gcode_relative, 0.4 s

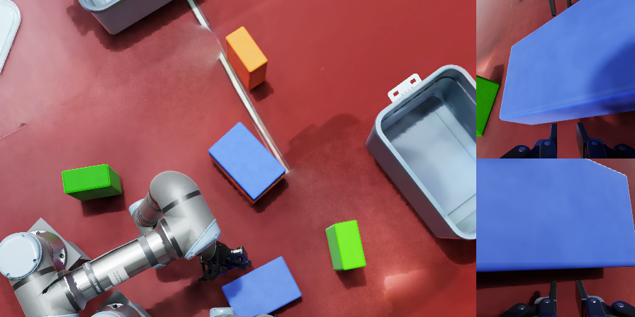R 308 -477 64, 53 15 -84, 82 -32 47, 24. L 379 -290 60, 27 -70 -66, -74 28 -61, 24. Camera 329 -302 2411, 13 11 -99, 67 -74 0

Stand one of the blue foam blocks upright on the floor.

T1 G91 G1 X4.9 Y12.5 Z-1.7
T2 G91 G1 X-4.5 Y-12.3 Z-1.9 A0.0 B0.0 C0.0 S24.2
